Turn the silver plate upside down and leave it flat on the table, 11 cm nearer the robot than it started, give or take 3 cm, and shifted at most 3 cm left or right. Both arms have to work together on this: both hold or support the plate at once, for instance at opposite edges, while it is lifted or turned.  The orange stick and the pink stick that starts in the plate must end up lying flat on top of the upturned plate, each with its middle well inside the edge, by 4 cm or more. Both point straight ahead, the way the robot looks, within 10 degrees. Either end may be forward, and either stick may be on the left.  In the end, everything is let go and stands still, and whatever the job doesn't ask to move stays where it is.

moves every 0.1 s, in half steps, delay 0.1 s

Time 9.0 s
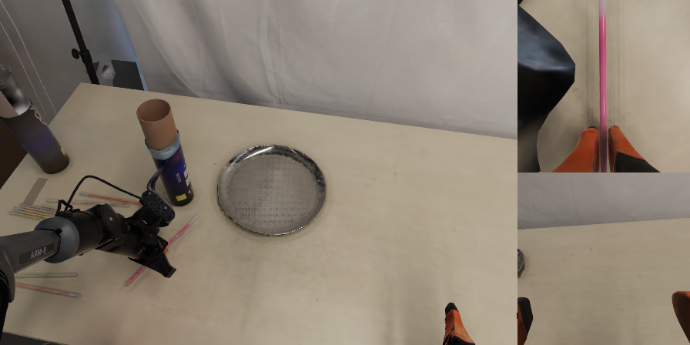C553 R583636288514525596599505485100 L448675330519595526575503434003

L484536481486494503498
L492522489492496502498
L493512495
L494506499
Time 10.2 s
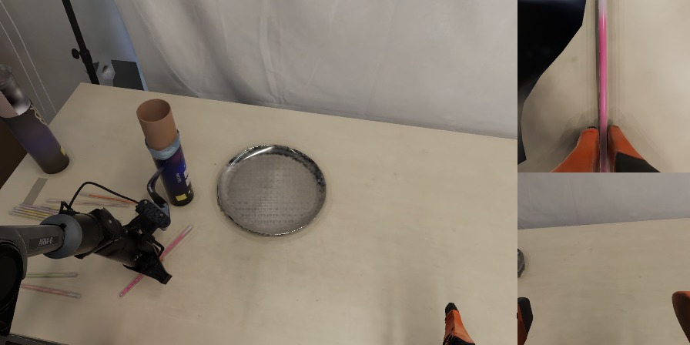C553 R583636288514525596599505485100 L446681327518596520577499436003

R500480508486500501460 L500500500500500500518
R499460516474498501460 L500500500500500500518
R496440544458496504460 L500500500500500500511
R495430568449494508460
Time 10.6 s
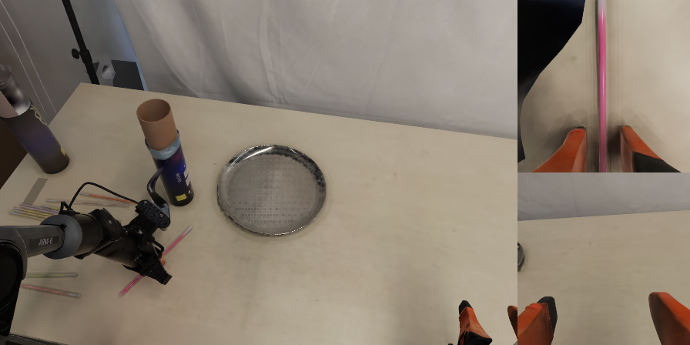C553 R583633289513534593599504484059 L445681327518596520577499437019

R489444600444492515468 L513478514509490496500
R483462621443490519485 L524458528517482491500
R473492634445488523500 L552446537517458481500
R468512639450488526500 L575446539510440469500
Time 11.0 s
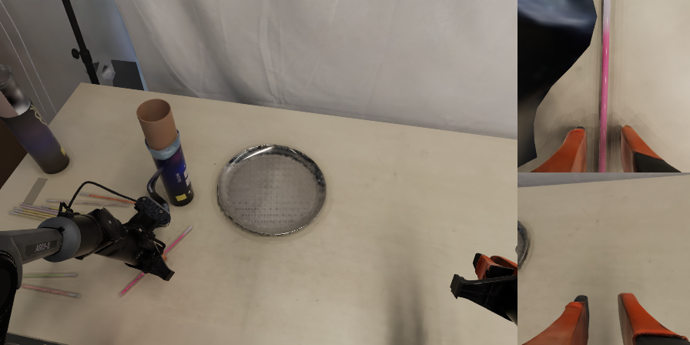C553 R581623305506562578599508486021 L447678329518595525581499442019

R459532634454488527500 L587452540505426460500
R454546631457488529500 L592454543502422457500
R448562624459488530500 L592462543497420454500
R443568617463490532500 L591466541495420452500
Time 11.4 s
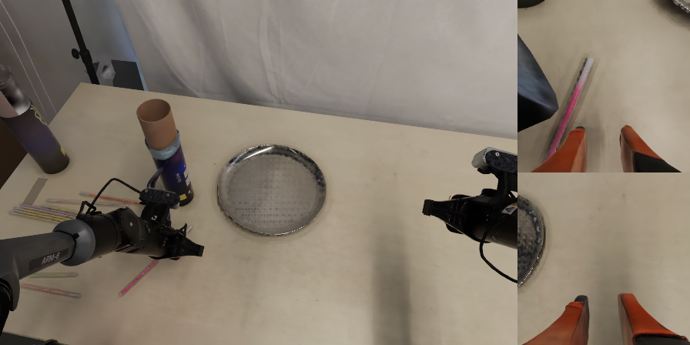C553 R575629328491581558597520488021 L461672333524591534596483477019

R437580608466490533500 L590476542493420452500
R432586601468490533500 L587484540491420453500
R428592591470490534500 L583490541491422451500
R423596584470492536500 L582494543493424452500
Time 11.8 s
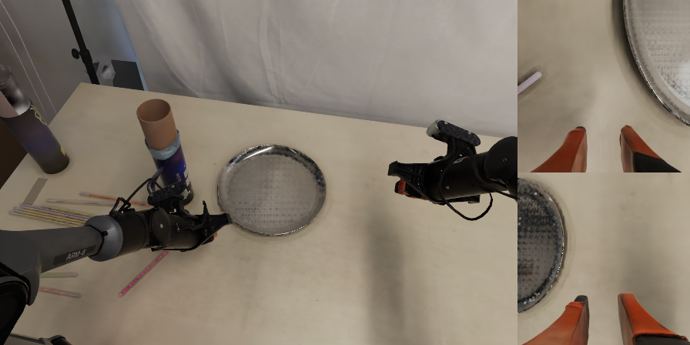C553 R566642346473588540593535486021 L474670338529586541588459523019

R421598574472492536500 L573500541493432454500
R421598566474492536500 L566502538494436456500
R426590551478492533500 L555502534495448462500
R431582542482494532500 L548502529498456466500
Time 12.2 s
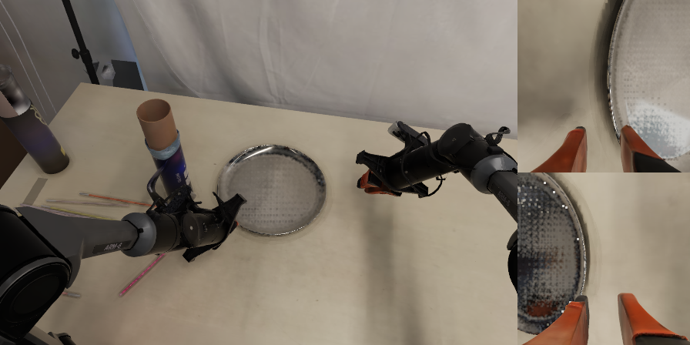C553 R554659359456586526585549482021 L485672343531582548562444556019

R439568530485496527500 L539500525501470473500
R445556523486496525500 L534498520502480479500
R456542517490496520500 L525492515504490487500
R465532511493496516500 L521490512505498493500
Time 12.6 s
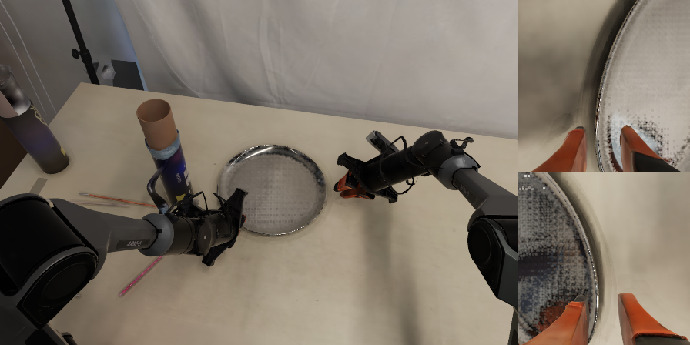C553 R545671364444581518578559477021 L489674346531580552541439568019

R479518506496496511500 L516488509505502495500
R486506503497496507500 L516488507
R490500500 L514490508
R492498500 L514490508
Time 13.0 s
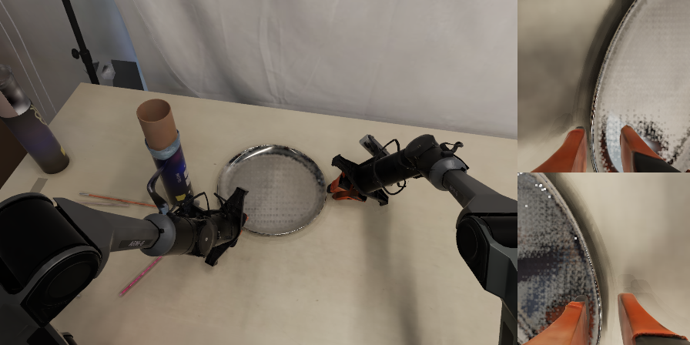C553 R543675366440579516575562476021 L489674346532579553539438568019

R493500497 L511490506
R493500497 L509494504
R493502497 L504498501
R496500499
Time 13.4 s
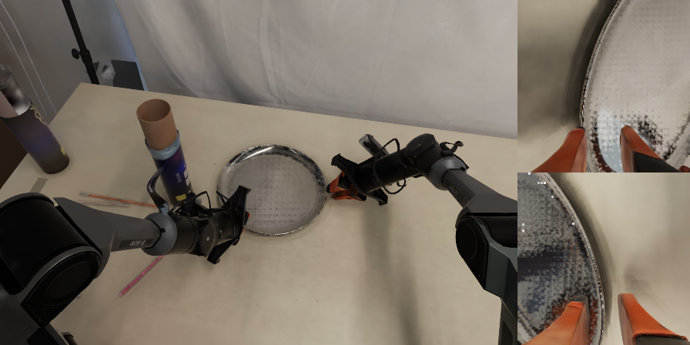C553 R542674366440578516575562476021 L491673347533578554539437567019

hold
hold
hold
hold
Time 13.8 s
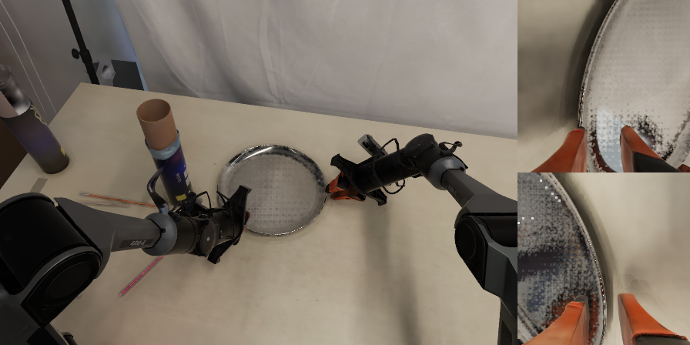C553 R542674365439578515574563477021 L491673347533577554540437567019

R495504497 L498502498
R491506494 L497504494
R490506492 L497506494
R490508492 L494510491
R491508494 L489514488
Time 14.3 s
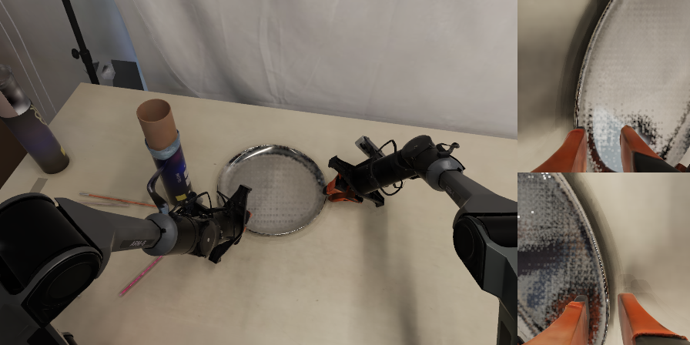C553 R540675364438577514574563477021 L492673347534577555539436566019

R491504496 L489514486
R491502496 L492516489
R491502494 L493516493
R493498497 L493514495
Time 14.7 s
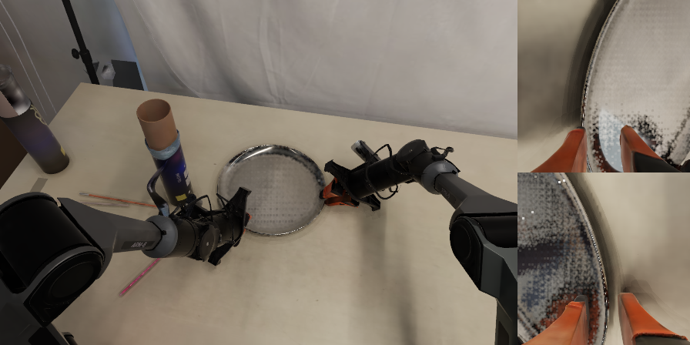C553 R538677363438578513574563477021 L491674347534577555539436566019

R494500501 L495514497
R493502503 L496516499
R493504505 L496516501
R493508505 L499518504
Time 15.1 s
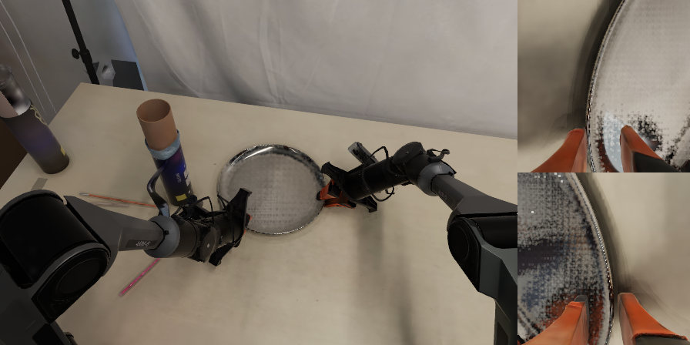C553 R536677363438578514574563477021 L492675347534576555539435566019

R500500500500500500500 L500500500500500500500
R500500500 L500500500
L498502498
L498502498
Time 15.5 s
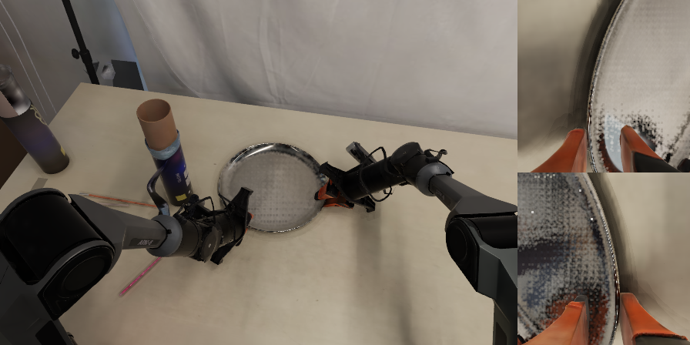C553 R536678363438577514574563478021 L492675348535576555539435565019

R503500504502502500500 L491504498496500503500
R503500507502504498500 L485508497493498505500
R505502507 L487508496493498505500
R504502509 L489508498493498503500
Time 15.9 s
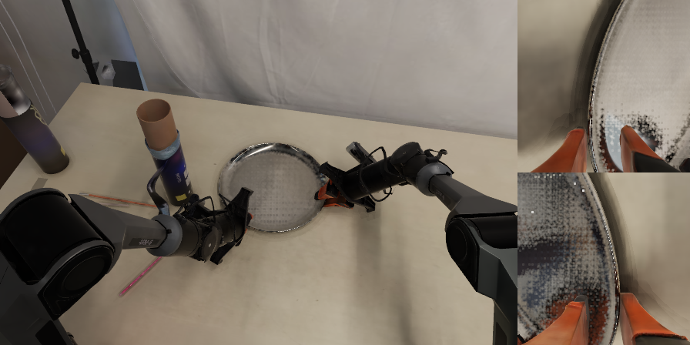C553 R536678363438577514574563478021 L492675348534576555540435565019

R505502513 L492508500
R505504515 L496512503
R505504515 L499516504
R500508512 L500516508
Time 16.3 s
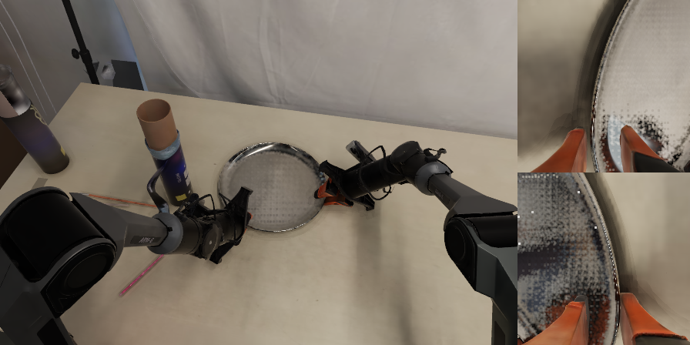C553 R535678364438577515574563478021 L492676348533577554540436566019

R498510509 L500514510
R497510505 L500510508
R494512503 L500510510
R493514503 L500512510
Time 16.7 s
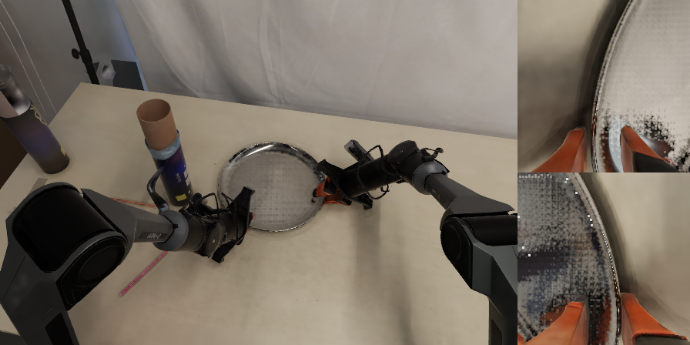C553 R535679365438577515574564477021 L493678349533578553540437567019

R495512505 L500510510
R495516505 L500512508
R493522505 L498516509
R500500500500500500500 L500500500500500500500
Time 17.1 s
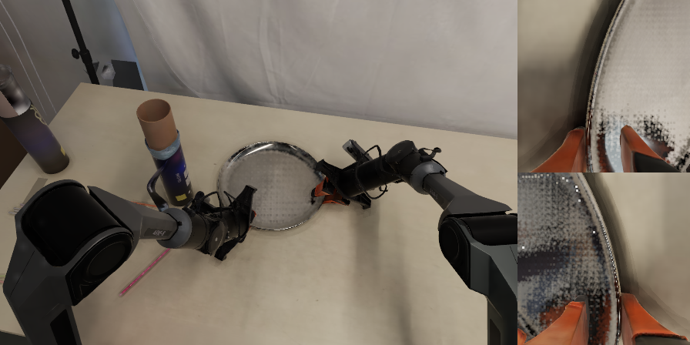C553 R534679366438577515574564478021 L494679351534577554540437566019

R500500500 L500500500
hold
L498502498
R502508498500506498500 L495508495498494502500
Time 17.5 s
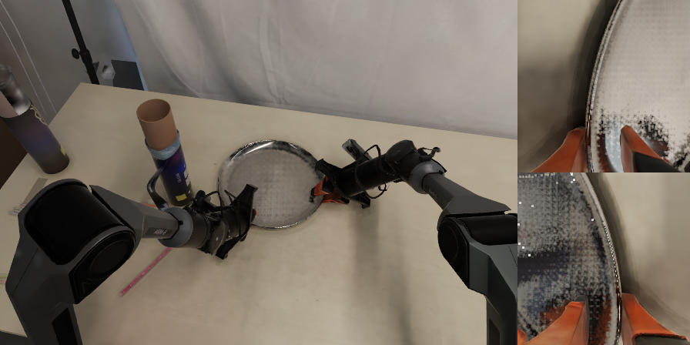C553 R534679366438577515574564478021 L494679352534577554540436566019

R504514497497514496500 L493514493496486503500
R507516497497512496492 L492514491496488503492
R509518494497508496492 L492516489496492503492
R507514495498504498484 L492514491496498503484
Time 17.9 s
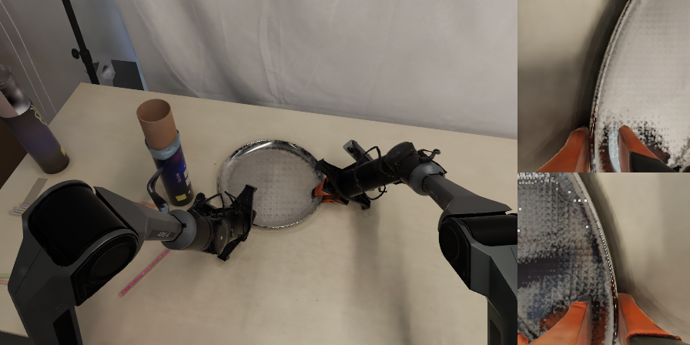C553 R534679366439577518573564476015 L494679352531577556536436568014

R505512493498504498487 L493512493496500503488
R503510493498502498493 L494510491496498503493
R503512493498502498493 L494510491494498501493
R503510493498502498493 L494510491494498501493
